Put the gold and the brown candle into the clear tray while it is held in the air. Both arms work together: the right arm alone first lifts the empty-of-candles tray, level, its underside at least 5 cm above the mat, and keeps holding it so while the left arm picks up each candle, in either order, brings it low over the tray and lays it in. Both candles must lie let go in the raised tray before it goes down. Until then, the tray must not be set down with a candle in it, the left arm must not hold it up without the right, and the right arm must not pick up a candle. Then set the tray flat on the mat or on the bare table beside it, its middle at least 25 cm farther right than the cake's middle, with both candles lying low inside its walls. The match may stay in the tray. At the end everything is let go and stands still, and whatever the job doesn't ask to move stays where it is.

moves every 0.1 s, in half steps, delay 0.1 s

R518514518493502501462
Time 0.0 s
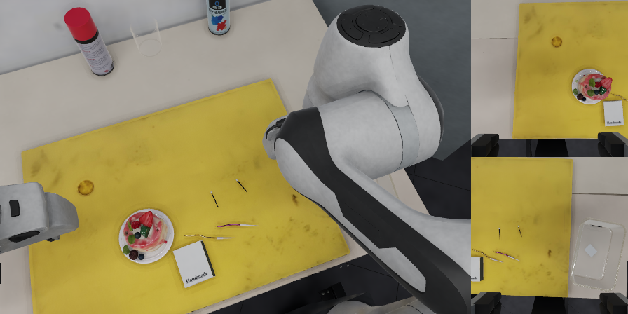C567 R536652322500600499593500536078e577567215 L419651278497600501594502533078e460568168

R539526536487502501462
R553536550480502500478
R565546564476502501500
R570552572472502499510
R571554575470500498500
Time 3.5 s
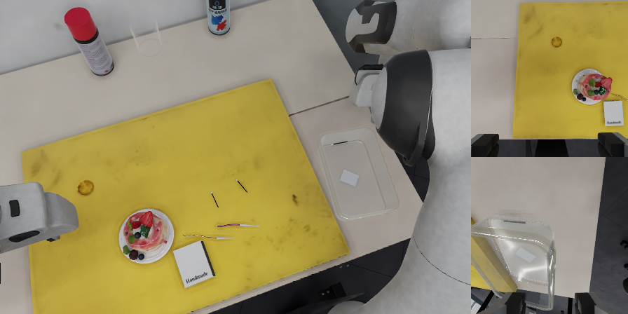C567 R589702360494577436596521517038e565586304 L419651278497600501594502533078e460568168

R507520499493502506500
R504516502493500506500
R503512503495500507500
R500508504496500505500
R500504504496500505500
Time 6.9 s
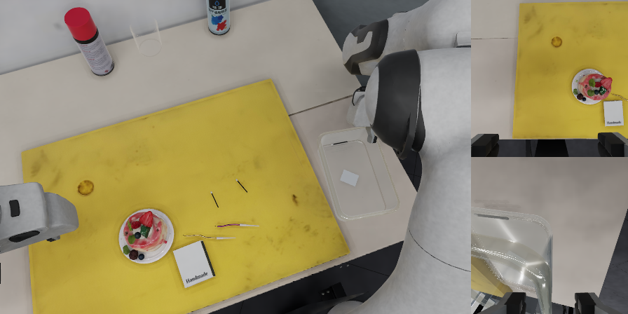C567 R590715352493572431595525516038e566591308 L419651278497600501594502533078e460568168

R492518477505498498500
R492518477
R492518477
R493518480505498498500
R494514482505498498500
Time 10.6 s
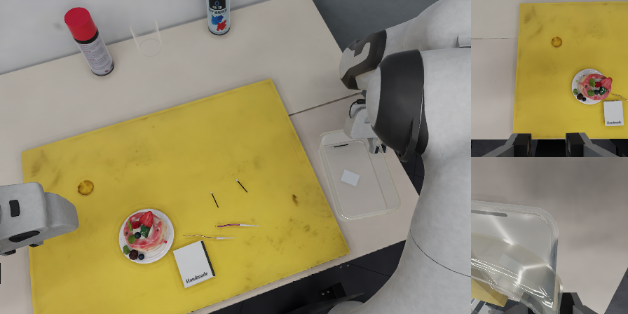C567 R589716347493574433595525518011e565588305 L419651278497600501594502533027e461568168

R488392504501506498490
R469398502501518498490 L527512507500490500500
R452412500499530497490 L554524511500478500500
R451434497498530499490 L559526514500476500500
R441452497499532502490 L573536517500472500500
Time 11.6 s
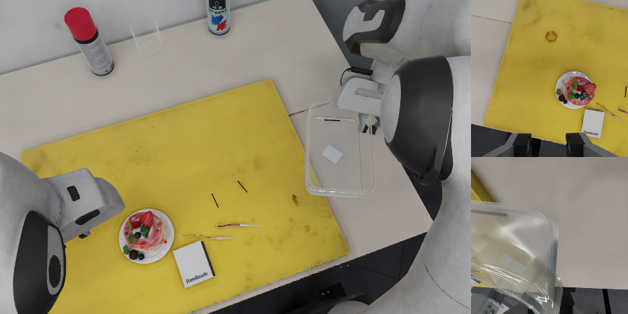C567 R575697351476574437597523490011e564579296 L437657282497600500583502555027e462568170

R418474499501540503490 L590558524501462498500
R420478499501540503490 L590558524501460498500
R421484502504540502490 L590560522499460497500
R421486502504540502490 L588562522499460497500
R420488504504540502490 L588562523499460497500
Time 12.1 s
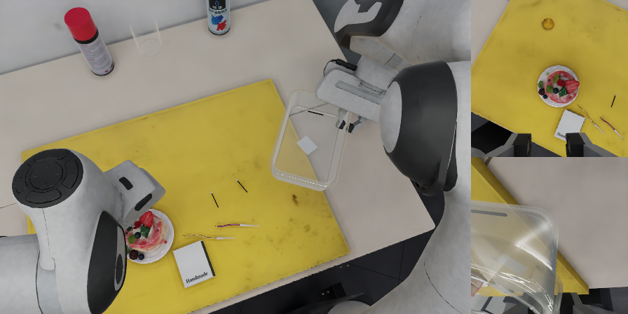C567 R561695352463573443592523469011e563577293 L453666285497600500568502573027e463566176

R420486504504540502490 L588562523500462496500
R422486505504540500490 L589564526500462496500
R423484503504540500490 L591564527500460496500
R423484503504540500490 L592564529498460495500
R423484503504540502490 L590568529498460495500
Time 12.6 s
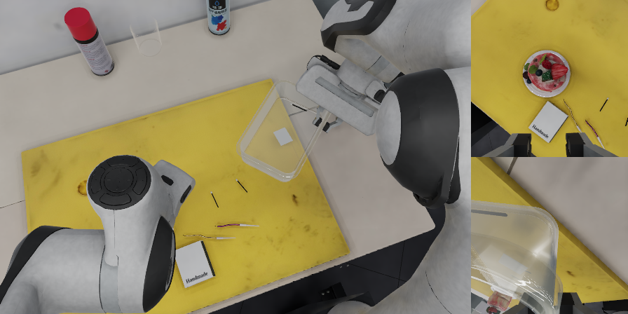C567 R548696353452574453584523450011e561575291 L468675288497600501550501587027e463563186

R425484503504542502490 L587572530499460493500
R427484504504542502490 L581574529499460493500
R427484504504542502490 L575580529498460495500
R427482504502540501490 L570584529496462494500
R431482504503538499490 L566584528496464494500
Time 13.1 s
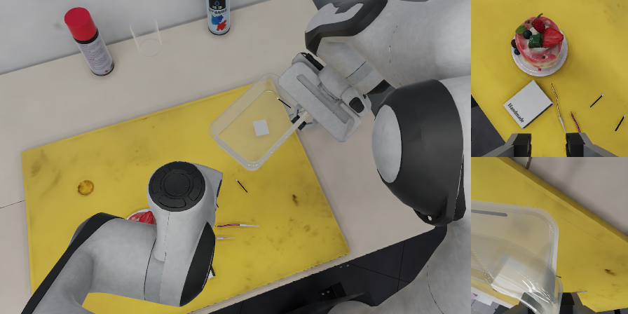C567 R534696355442574465570523433011e559573288 L482687291497600502528499596027e462562202

R447482502503530499490 L554568522497472492500
R456482501504528500490 L542564520497478492500
R464482502504526502490 L532558516497482492500
R469482502504524502490 L527554513499486493500
R471482501502522501490 L524550510497488492500
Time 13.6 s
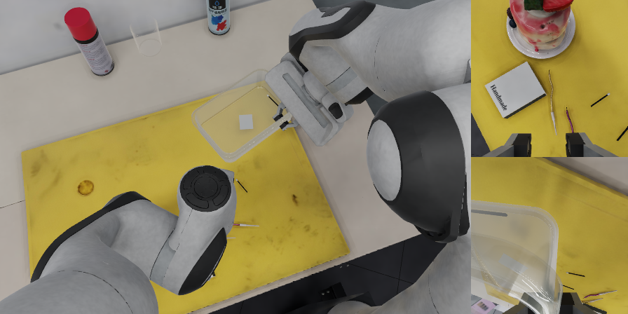C567 R525696356438574475559523423011e557572285 L489698294497600501513499599027e456563221

R474482500502518501490 L520544510497490492500
R476482501502516501490 L518538508498492495500
R480482502504516502490 L518534508498492495500
R480482502504516502490 L519532506500494496500
R482482501504514502490 L517530505500494496500
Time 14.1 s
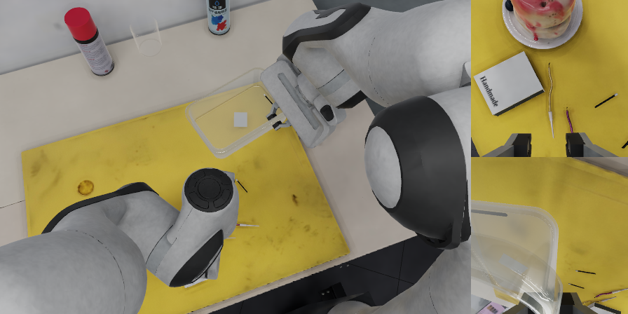C567 R521696356436574478554523419011e556572284 L491703295499600500508500600027e452566230

R482482501504514500490 L516528504500494496500
R487482501504512500490 L514524504
R489482500503510499490 L512518503
R492482499502508501490 L511514505
R494482500502508501490 L509510504
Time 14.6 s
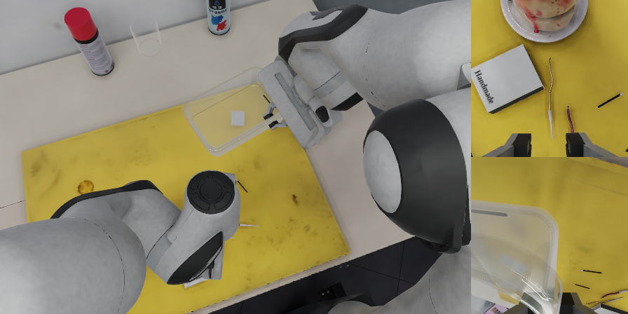C567 R520696356436574480552523418011e555571284 L491706295499600500506500600027e451567233

R496482500504508502490 L509510504
R496482500504508502490 L509510504
R496482500504508502490 L509510504
R496484500504508502490 L507510503
R496484500504508502490 L507510503
R496484498502506501490 L508510501
R496486498 L508510501
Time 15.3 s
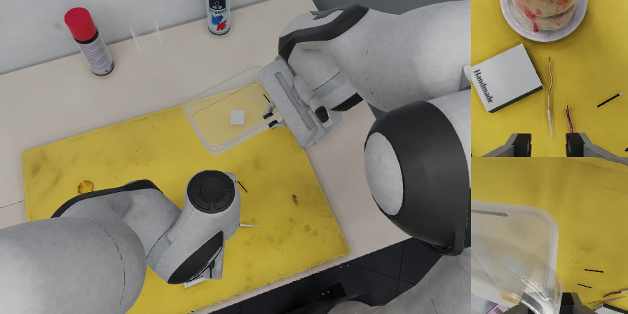C567 R519695356436574481551523417011e556571283 L492706295499600500506500600027e451567233

R496488498 L508510501
R496490498 L508510501
R496490498 L508510501
R498490499 L507510503
R500492500 L506508502
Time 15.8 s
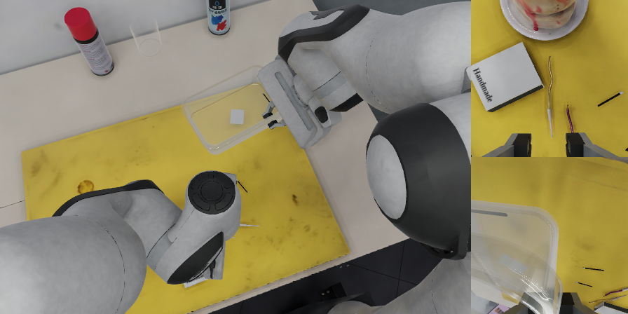C567 R519694356435574482550523416011e556571282 L492706295500600501506499600027e450568234

R502494501 L503504503
hold
hold
hold
hold
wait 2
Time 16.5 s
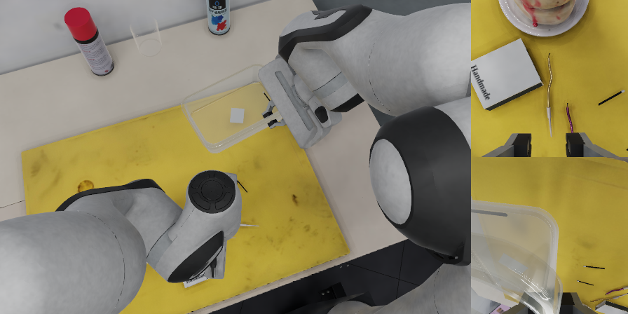C567 R519694356435574483549524416011e556570282 L493707295500600500506500600027e450568235

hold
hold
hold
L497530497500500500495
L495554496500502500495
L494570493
